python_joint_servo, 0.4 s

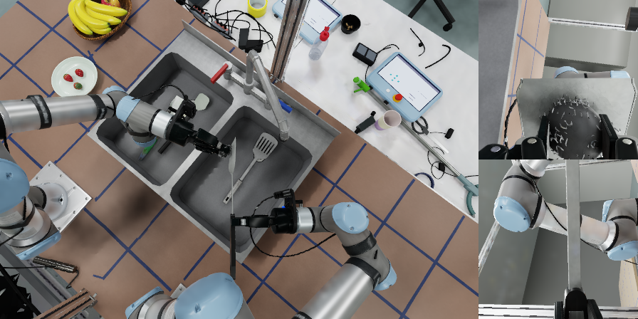R joints 69 -51 76 -12 -61 -94, 440 -252 291, -63 76 19, -15 12 -98, 20. L joints -99 -124 -105 29 27 -79, 578 -98 287, 29 -94 -16, 15 -12 98, 40. Camera 492 -229 976, 13 12 -98, 64 -77 -1
right.servo_j([1.212, -0.895, 1.320, -0.214, -1.070, -1.637])
right.gripper.move(0.020)
left.servo_j([-1.735, -2.165, -1.834, 0.500, 0.477, -1.372])
left.gripper.move(0.040)

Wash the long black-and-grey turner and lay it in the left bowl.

right.gripper.move(0.000)
left.servo_j([-1.776, -2.136, -1.879, 0.537, 0.508, -1.396])
left.gripper.move(0.000)
